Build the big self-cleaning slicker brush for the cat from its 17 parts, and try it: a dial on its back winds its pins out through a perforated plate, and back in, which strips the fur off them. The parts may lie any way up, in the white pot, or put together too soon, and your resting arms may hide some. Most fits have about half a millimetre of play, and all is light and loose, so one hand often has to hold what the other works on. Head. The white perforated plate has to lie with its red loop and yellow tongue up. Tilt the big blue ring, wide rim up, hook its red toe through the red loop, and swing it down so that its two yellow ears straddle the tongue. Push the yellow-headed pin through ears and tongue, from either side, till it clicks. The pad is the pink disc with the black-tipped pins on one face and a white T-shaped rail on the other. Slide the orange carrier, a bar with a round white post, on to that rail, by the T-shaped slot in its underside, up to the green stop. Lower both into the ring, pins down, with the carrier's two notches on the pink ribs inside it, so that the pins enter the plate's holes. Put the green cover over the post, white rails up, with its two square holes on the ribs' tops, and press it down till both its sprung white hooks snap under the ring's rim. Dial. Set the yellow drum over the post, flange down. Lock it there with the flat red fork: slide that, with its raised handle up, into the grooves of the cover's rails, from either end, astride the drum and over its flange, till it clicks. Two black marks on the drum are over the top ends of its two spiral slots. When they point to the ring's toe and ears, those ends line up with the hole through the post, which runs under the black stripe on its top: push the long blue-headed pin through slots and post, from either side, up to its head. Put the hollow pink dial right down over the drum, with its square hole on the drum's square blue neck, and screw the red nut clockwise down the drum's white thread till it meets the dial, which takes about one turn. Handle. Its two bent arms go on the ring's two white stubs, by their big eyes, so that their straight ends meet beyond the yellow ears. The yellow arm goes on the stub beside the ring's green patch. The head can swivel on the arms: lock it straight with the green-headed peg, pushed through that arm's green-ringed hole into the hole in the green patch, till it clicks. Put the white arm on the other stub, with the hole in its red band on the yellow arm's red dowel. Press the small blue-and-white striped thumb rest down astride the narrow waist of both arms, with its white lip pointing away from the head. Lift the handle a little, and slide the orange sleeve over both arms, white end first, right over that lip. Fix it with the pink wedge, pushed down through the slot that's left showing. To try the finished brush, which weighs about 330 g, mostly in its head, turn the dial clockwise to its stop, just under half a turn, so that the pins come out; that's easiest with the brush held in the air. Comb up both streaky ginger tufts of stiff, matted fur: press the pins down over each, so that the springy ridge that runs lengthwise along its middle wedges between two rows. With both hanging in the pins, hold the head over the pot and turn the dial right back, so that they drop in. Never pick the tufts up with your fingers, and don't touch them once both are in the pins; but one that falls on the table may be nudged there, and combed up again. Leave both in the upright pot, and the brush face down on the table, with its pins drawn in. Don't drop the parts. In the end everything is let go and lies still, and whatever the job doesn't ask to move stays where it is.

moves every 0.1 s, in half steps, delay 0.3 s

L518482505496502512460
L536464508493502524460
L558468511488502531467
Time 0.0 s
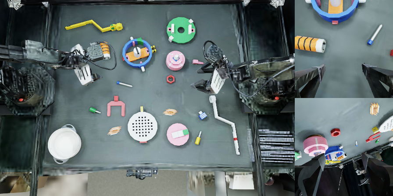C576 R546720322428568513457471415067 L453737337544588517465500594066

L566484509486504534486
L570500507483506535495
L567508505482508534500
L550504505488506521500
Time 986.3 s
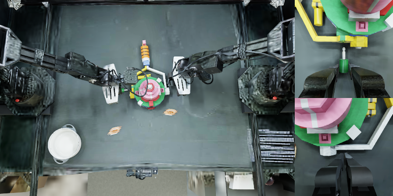C576 R526745323477597497490501599000 L476748317531595499487505599015

R490504500 L511492505
R490504500 L511490505
R491504499 L514492505
R490504500 L511490505
R491504499 L513492506
R491504499 L514492505
R490504500 L511492505
R491502499 L511492505
R490504500 L511492505
R490504500 L511492505
R491506499 L511492505
R488502499 L511492505
R491504499 L511492505
R491504499 L511492505
R491504499 L511492505
R490504500 L510492507
R490504500 L511492505
R491504499 L511492505
R491504499 L513492506
R488504499 L516490509
R487504498 L518488510501498496490
R488504499 L518490510
R491504499 L515492510
R491502499 L518490510
R493502500 L515492510
R493504500 L514492512
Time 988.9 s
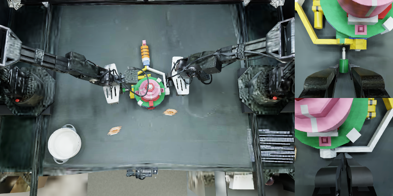C576 R525746322477597497490501599000 L477747317532595499487505599015

R493504500 L512492511
R492502502 L510494510
R493502500 L510494510
R493502500 L512492508
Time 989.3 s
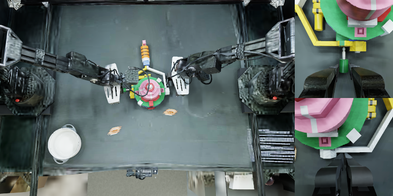C576 R525746322477597497490501599000 L477747317532595499487505599015

R493502500 L510494510
R492502502 L512492508
R493502500 L509492508
R492502502 L512492508
R494504501 L509492508
R493502500 L510492510
R493502500 L510492510
R493502500 L512492508
R493502500 L510494507
R493502500 L509494508
R491502499 L512492508
R492502502 L512492508
R493502500 L512492508
R493502500 L510492510
R493502500 L512492508
R493502500 L509494508
R493502500 L510492510
R491500499 L512492508
R492502502 L510492510
R493504500 L512490511
R493502500 L512488511501496496490
R493502500 L513488514501496496490
R493502500 L515486513501496496490
R492502502 L515486513501496496490
R493502500 L514488512501496496490
R493502500 L512488511
R493502500 L513488509
R493502500 L512488511
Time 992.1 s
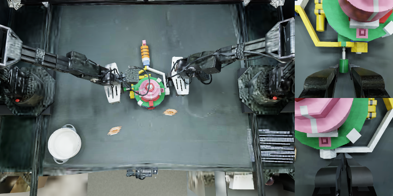C576 R525746322477597497490501599000 L478747318532595500486505599015

R493502500 L513488509
R493502500 L512488508
R493502500 L510488510
R493502500 L513486509
R493502500 L512488508
R493502500 L513488509
R493502500 L510488510
R493502500 L510488510
R493502500 L512490508
R493502500 L513488509
R493502500 L513488509
R494504498 L513488509
R493502500 L512488508
R493502500 L513486509
R493502500 L512488508
R493502500 L513488509
R493502500 L512488508
R493502500 L510488510
R493502500 L513488509
R493502500 L510488510
R493502500 L515488510
R494504501 L518490510
R493502500 L520490509
R493502500 L519490511
R493502500 L519492511
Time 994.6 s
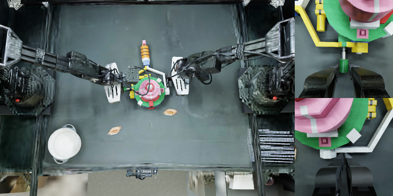C576 R525746322477597497490501599000 L478747318533595500486505599015

R493502500 L519492511
R493502500 L521494512
R493502500 L522494510
R494502501 L524492511
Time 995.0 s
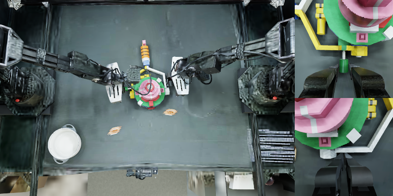C576 R525746322477597497490501599000 L480746318533594500486505599015

R493502500 L522492510
R493502500 L524492511
R493502500 L522492510
R494504498 L526492511
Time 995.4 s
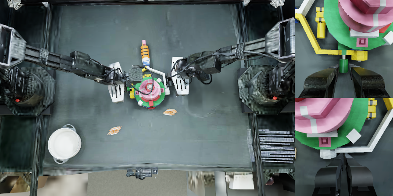C576 R525746322477597497490501599000 L482746318533594500486505599015

R493502500 L524492511
R494502501 L519492511
R491502499 L500500500500500500490
R490500500 L500500500
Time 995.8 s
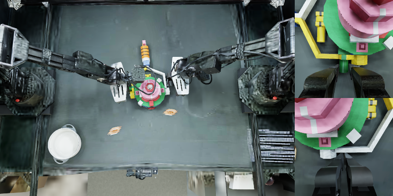C576 R526746322478597497490501599000 L483746318532595500486505599015

R491502499
R490500500
R488500499 L505498503
R487500498499500504500 L509498504499500497490
R487498498 L511496502
R484500499 L514494505501500496490
R481496499501502506500 L518492505502500494490
R480496498500502507500 L518494505502500494490
R482498497 L518494505500500493490
R482496497500500507500 L517492504500500493490
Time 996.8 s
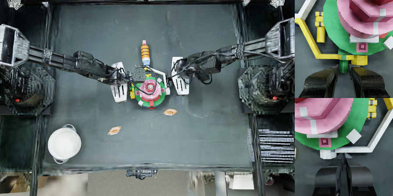C576 R526746322478597497490501600000 L484746318532595500486504599015

R482498497 L518492505499498494490
R481496496500500507500 L518492503499500494490
R482498497 L517494504499500494490
R482496497 L517492504500500493490
R482496497 L518492505500498493490
R482498497 L518492505500498493490
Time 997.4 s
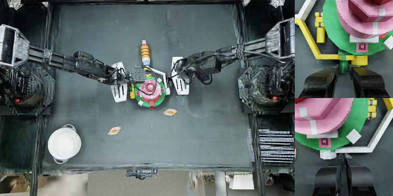C576 R526746322478597497490501600000 L484746318532595500487504599015

R482496497 L518492505500498493490
R481496496 L518492505500498493490
R487500498499500504500 L512494504499498494516
R488500499501500503500 L509494504499500497516
R494504498500500500500 L506498502499500497513
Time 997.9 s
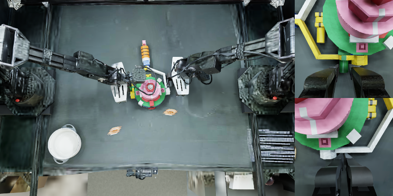C576 R526746322478597497490501600000 L484747318532595501487504599015

R498506499 L502498504500500500500
R498504499499500497500 L501498503
R498504499
R498504499
